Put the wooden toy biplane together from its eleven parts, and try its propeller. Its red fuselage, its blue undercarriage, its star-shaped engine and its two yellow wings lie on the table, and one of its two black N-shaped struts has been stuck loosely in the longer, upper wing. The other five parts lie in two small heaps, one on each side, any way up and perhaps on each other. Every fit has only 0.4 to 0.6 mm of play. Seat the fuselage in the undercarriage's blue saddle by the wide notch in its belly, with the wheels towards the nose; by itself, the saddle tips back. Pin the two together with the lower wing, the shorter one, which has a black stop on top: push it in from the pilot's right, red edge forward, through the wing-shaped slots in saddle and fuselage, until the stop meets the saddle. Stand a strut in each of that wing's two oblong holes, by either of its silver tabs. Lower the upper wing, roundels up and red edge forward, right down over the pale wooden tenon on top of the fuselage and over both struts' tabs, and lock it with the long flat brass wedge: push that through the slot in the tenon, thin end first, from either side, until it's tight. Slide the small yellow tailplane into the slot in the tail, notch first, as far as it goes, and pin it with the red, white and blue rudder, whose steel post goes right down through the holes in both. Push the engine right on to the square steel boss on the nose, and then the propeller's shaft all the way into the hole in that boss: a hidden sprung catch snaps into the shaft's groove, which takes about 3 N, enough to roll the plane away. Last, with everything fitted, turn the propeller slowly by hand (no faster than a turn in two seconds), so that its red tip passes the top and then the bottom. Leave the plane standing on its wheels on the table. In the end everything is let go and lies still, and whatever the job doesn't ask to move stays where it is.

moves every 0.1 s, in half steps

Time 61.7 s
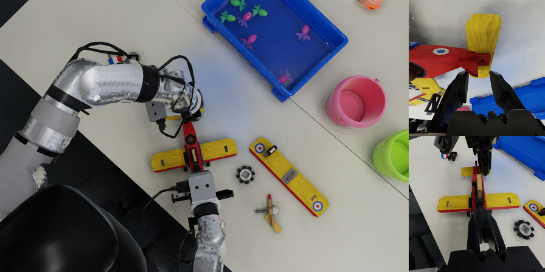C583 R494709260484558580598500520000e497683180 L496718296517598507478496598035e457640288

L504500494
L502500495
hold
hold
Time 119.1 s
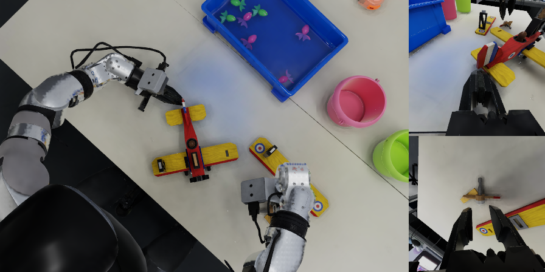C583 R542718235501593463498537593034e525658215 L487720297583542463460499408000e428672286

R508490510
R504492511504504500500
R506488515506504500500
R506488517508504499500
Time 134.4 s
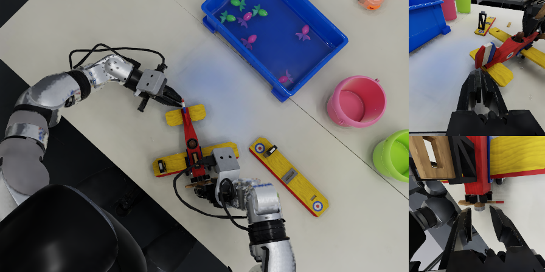C583 R499714247452588507587546516035e527657210 L485720297583541463460500408007e426671286

R541450508504492494500 L437482532499510496524
R547458519508482488500 L429478533499516496518
R545478518506482483500 L443482523499514496510
R550488515506482481500 L454470496501516497518
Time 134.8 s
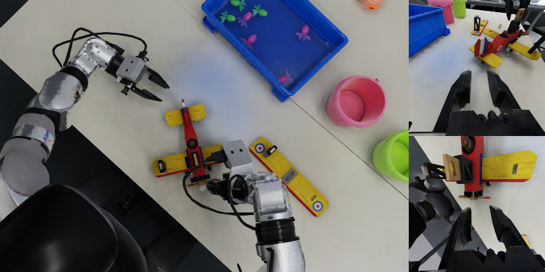C583 R505707250456590507588541526035e528650211 L475715302582539457454500411031e429672286

R555492522508480480500 L461460463499522498517
R553494523508482480500 L478464440495526498509
R553498523506482481505 L513474419492526496507
R554500525506482483505 L526480420495522498506
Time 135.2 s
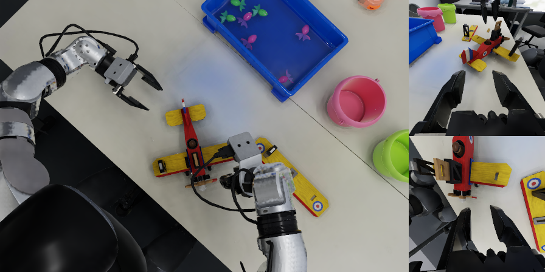C583 R513705254464593507587531538038e528646214 L472708295577537448444501417048e417665289

R562500528509480479500 L529480417496522500500
R571504531510478475500 L538484418496522500500
R575504536511474472500 L542488425497520499500
R562504528507480478500 L531494446498514501500
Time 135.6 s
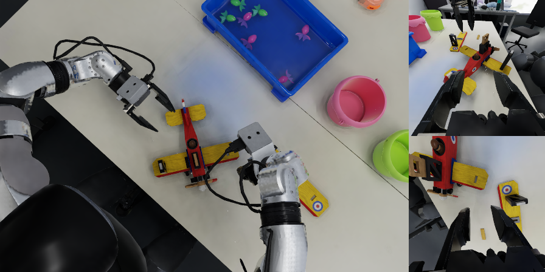C583 R523706259473596508584519551040e527645218 L479705282571535439435500424049e416662290

R558506525508482480500 L513500467498508501500
R556508524508482480500 L503504486e496508495
R554506525509482478500 L500502494
R542504516506486483500
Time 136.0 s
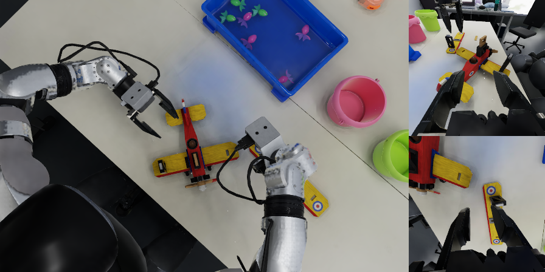C583 R530708263481598511580509560040e526646220 L480705280570535438434499425049e416662290

R535502515505488485500
R533504513504490488500
R529504510501490487500
R528504507502492489500
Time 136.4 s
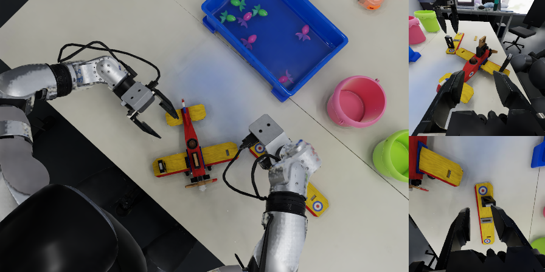C583 R534708266485598513576503564040e526647222 L480705280570535437433500426049e416662290

R525504506502492489500
R526504507502492489500
R524504508500492489500
R523504504501496491500
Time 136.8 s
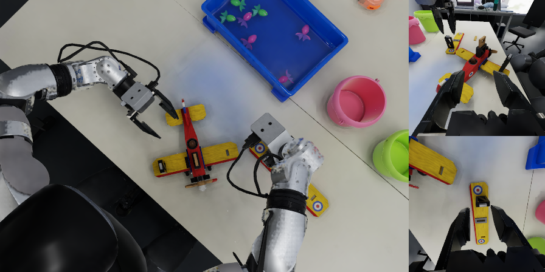C583 R536709267488598514574500568040e525648223 L480705279570535437433500426049e416662290

R517502500499498492500
R513500500498498494500
R512498498498500494500
R513498500
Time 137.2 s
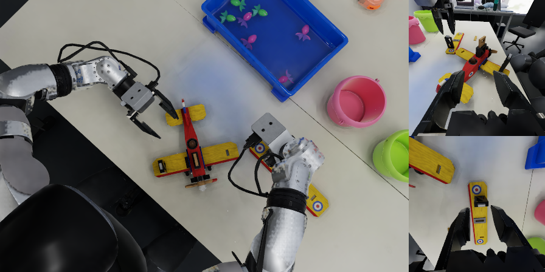C583 R537710267488598514573499568040e525648223 L480705279570535437433500426049e416662290

R510496498
R510496498
R504496500
R503498501
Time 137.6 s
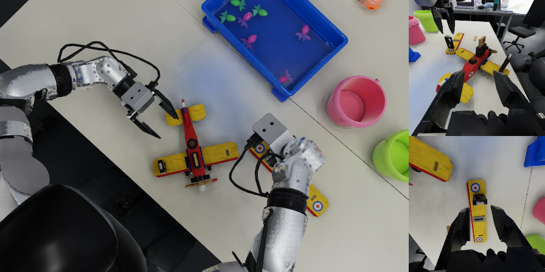C583 R538709267490599514573498568040e525648224 L480705279570535437433500426049e416662290

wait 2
R499514503
R498524505
R498530505
R499528503500498500500
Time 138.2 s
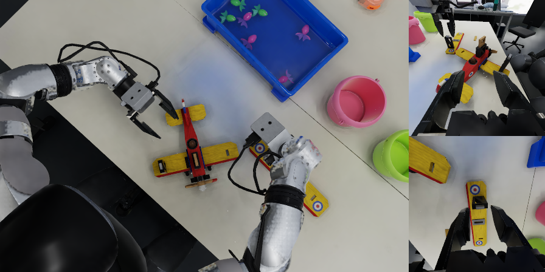C583 R538713268490599513573498568040e524650225 L480705279570535437433500426049e416662290

R501520502
R499518503
R498518501
R497520499
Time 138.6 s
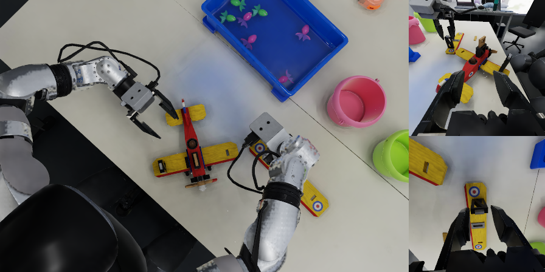C583 R538715269490599514573498569040e523652226 L480705279570535437433500426049e416662290

R497520499
R497518499
R499512498500500500493
R499506498500500500493
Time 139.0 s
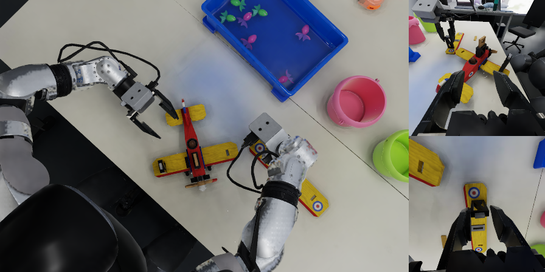C583 R538717269490599514573498569035e522653227 L480705279570535437433500426049e416662290

R497506497
R497506497
R499506496
R499504498
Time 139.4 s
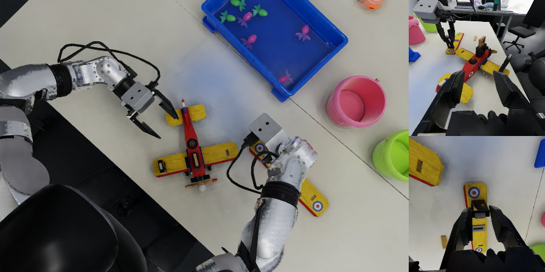C583 R537718269490599514573498568033e522653227 L480705279570535437433500426049e416662290

R497502499500500500466
R497502499500500500466
R499500498500500500473
R499500498498500501473
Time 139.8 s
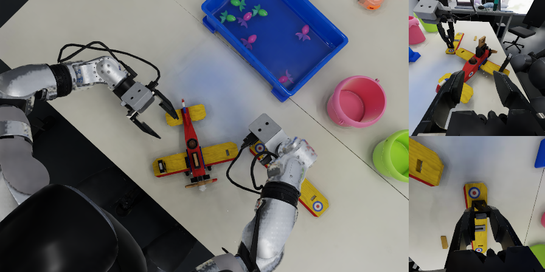C583 R538718269491599514573497568028e522653227 L480705279570535437433500426049e416662290

R500500500498500501473
hold
hold
hold
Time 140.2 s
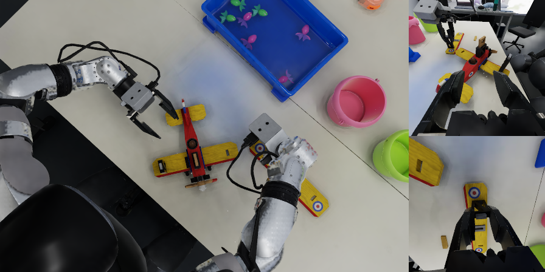C583 R538718269491599513573498569028e522653227 L480705279570535437433500426049e416662290

hold
R494500496500512500490
R490500491500524500490
R490500491501526502490
R490500489501528502490
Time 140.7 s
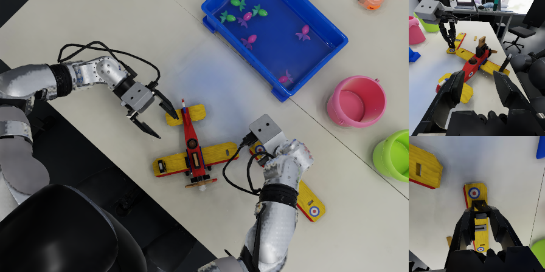C583 R537718267494599514580497560028e523653225 L480705279570535437433500426049e416662290

R488500490503530501490
R488500490501530502490
R489500493501518504490
R493500498501508504490
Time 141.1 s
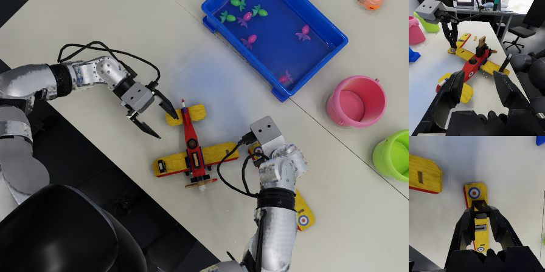C583 R536718266496599515587496548028e524652223 L480705279570535437433500426049e416662290

R496500500
hold
hold
R498498501503496501490
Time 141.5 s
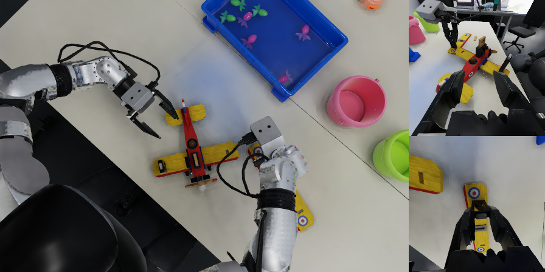C583 R536718266495599515588497548028e524652223 L480705279570535437433500426049e416662290

R503496501502488499490
R501474502502486499490
R503454501501486497490
R492446503500474496490
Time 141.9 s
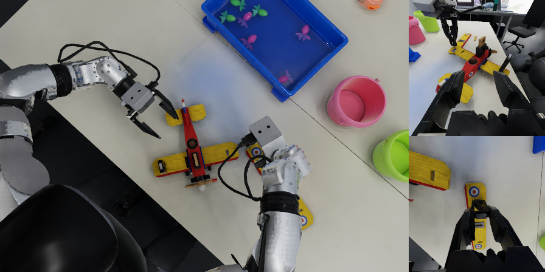C583 R535713265493598516584498554028e526649221 L480705279570535437433500426049e416662290

R482452502500462496490
R475460503500454496490
R476464505501454497490
R474470505501452497490
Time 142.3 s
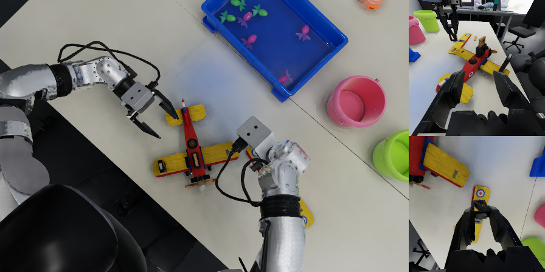C583 R530707265489599513567498574028e527645220 L480705279570535437433500426049e416662290

R474474505501452497490
R472480506501452497490
R471484509503452497490
R470488507502452495490
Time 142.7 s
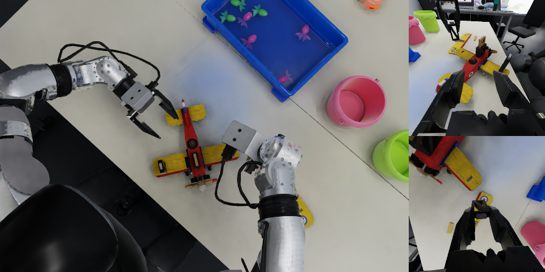C583 R525704265486599509544498590028e527643220 L480705279570535437433500426049e416662290

R470492507503452497490
R470494507503452497490
R469494509503452497490
R471494509503452497490
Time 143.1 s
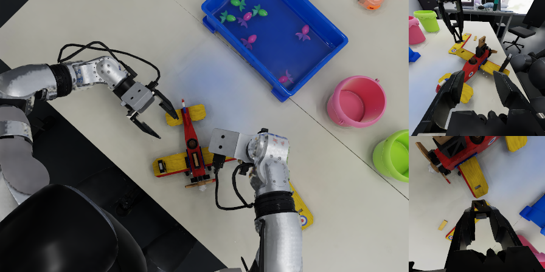C583 R519704266484599505517497598028e526642221 L480705279570535437433500426049e416662290

R471494509501452497490e495510510
R473494508501452497490e496510512
R477492513504456499490
R489492510506470498490
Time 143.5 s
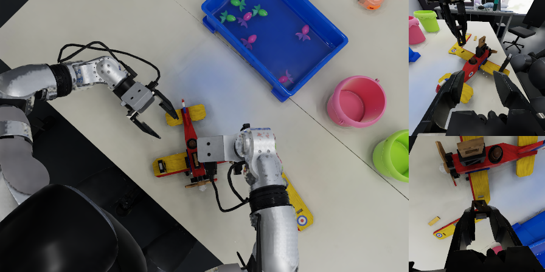C583 R514704266483599500490499599028e525644223 L480705279570535437433500426049e416662290

R493498509506480498490
R497504510504488499490
R497510510504488499490
R496512508504490499490
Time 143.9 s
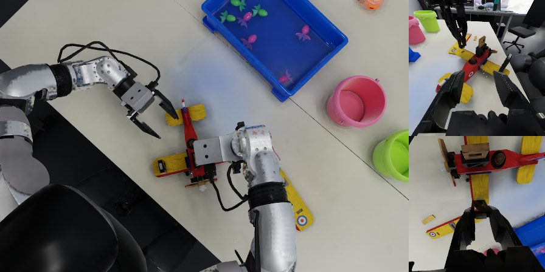C583 R513705266483599499481498598028e525645224 L480705279570535437433500426049e416662290

R498512505502490499490
R500508504502494499490
R501502504
R501498504
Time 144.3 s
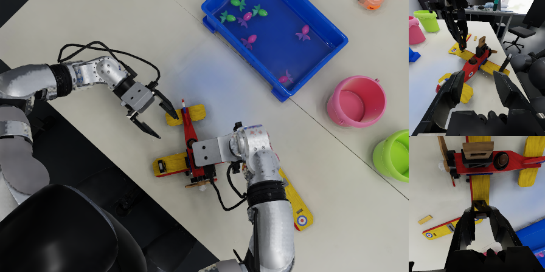C583 R513707266483599499478498598028e524646225 L480705279570535437433500426049e416662290

R501498504
R504498505
R504498505
R501498504
R501498504
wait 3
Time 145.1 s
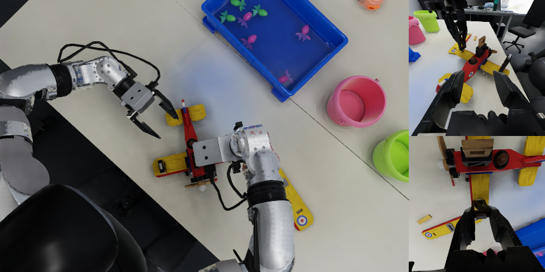C583 R513707267484599499478497597028e524646225 L480705279570535437433500426049e416662290

hold
R499502503501500497490
R500504504500502496490
R499506503
R498506501
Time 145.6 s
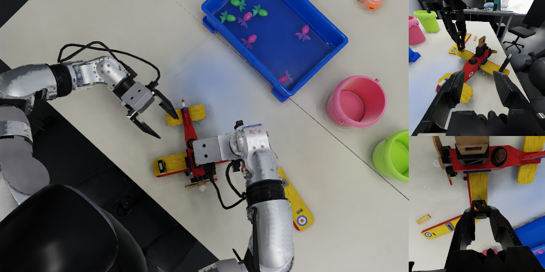C583 R513707268486599501480497598028e524646225 L480705279570535437433500426049e416662290

R497504499
R499504496
R499504496
R499504496
R499504496
hold
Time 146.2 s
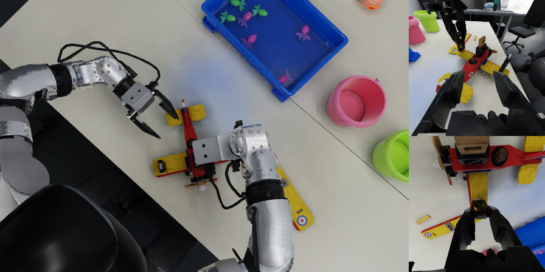C583 R513708268486599500479497598028e524646226 L480705279570535437433500426049e416662290

hold
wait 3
R497500499
hold
hold
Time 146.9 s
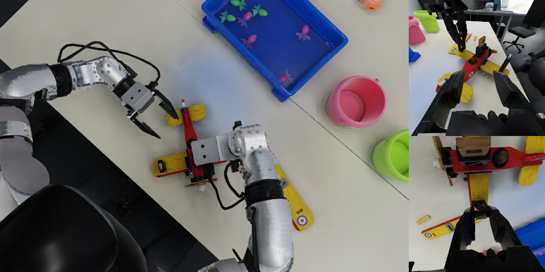C583 R513708267486599500479497598028e524646226 L480705279570535437433500426049e416662290

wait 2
R500502500
R500504500
R500508500
R501510502
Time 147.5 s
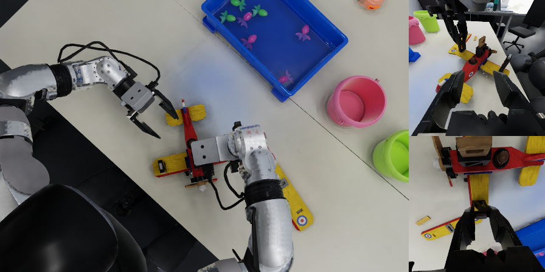C583 R513709267486599500479497598028e524646226 L480705279570535437433500426049e416662290

R501506502
hold
hold
hold
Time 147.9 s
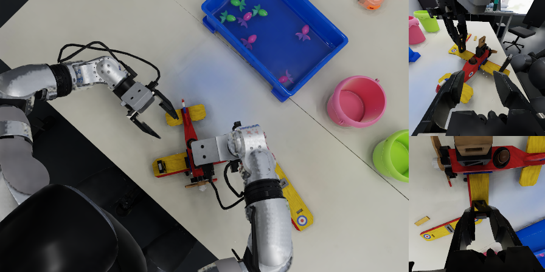C583 R513709267486599500479497598028e524647226 L480705279570535437433500426049e416662290

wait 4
R500504500
R500508500501498502490
R500508500
R500504500
hold
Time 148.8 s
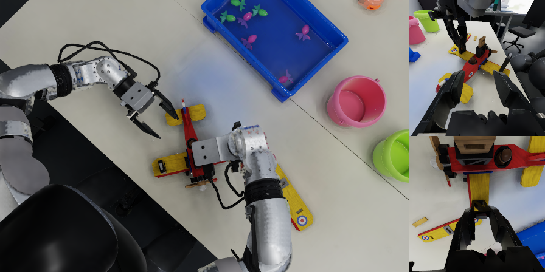C583 R513710267485599500478497597028e524647226 L480705279570535437433500426049e416662290

hold
R503500501
R505500502499498503490
R504500500
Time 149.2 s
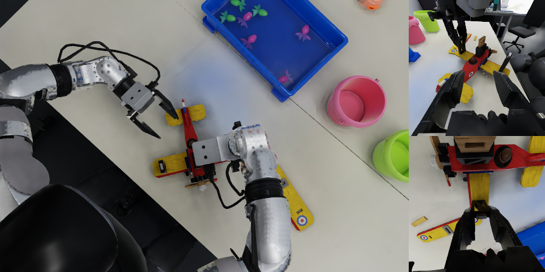C583 R513710267484599500477497597028e523648226 L480705279570535437433500426049e416662290

hold
R504498500
hold
R504498500
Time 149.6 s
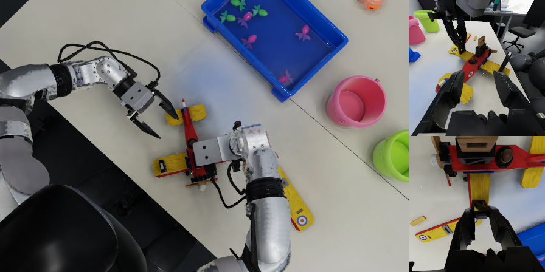C583 R513710267484599499476497597028e523648226 L480705279570535437433500426049e416662290

hold
hold
R503498501500502500518
R503500501500502500518
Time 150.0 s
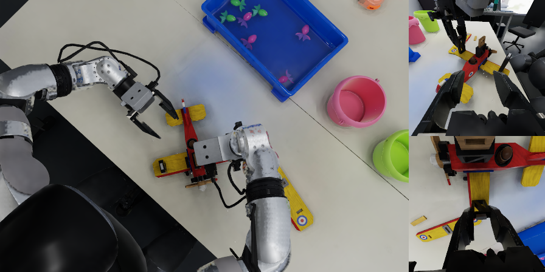C583 R514710268484599499477497597036e523648226 L480705279570535437433500426049e416662290

R500500500500502500514
R496500500
R496500500
R496500500
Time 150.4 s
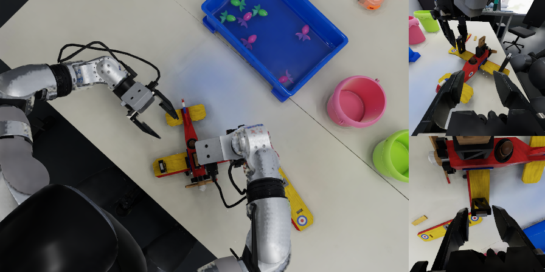C583 R514710268485599500478497598044e523648226 L480705279570535437433500426049e416662290

R496500500
hold
hold
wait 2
R504470500
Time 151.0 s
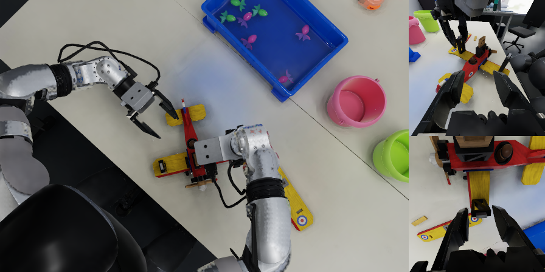C583 R514710267485599499478497597044e524647226 L480705279570535437433500426049e416662290

R510442503
R520442497500512500500
R524460489501526502500
R529480481501538502508
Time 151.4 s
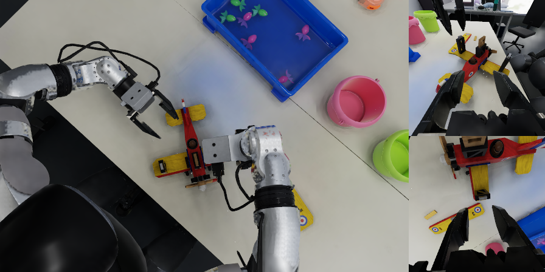C583 R518702266485599501489497599046e526643223 L480705279570535437433500426049e416662290

R530490483500542500508
R532496482500544500508
R535498479500544500500
R538500475501544502505
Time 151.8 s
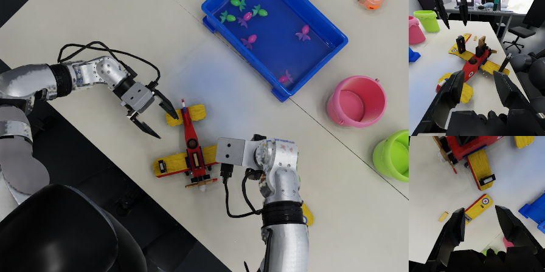C583 R524701262485599505516498599056e528641217 L480705279570535437433500426049e416662290

R538500475503544501500
R540500475502544499500
R542500474500544500500
R542510476500546500500
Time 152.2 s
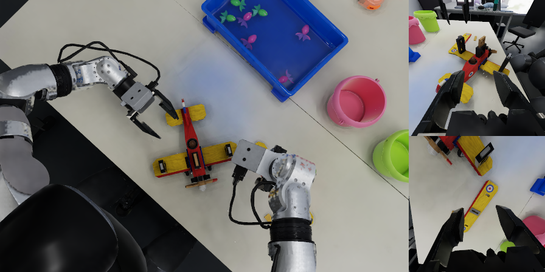C583 R531701257487599509542497591058e529641211 L480705279570535437433500426049e416662290

R542518476500546500500
R542530476500546500505
R545536477502546499505
R541544478502544499500
